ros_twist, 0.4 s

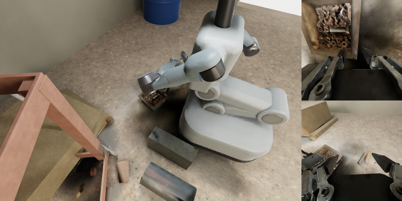R 303 -217 230, 80 11 -58, 15 -99 2, 101. L 232 -61 107, 11 15 -98, -40 -90 -18, 45. Camera 59 737 1158, 21 -53 -82, -93 -36 0

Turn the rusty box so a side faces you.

right_twist: {linear: {x: 0.000, y: 0.000, z: 0.000}, angular: {x: 0.00, y: 0.00, z: 0.00}}
right_gripper: {position: 0.101}
left_twist: {linear: {x: -0.005, y: 0.022, z: -0.076}, angular: {x: 0.01, y: 0.01, z: -0.04}}
left_gripper: {position: 0.046}
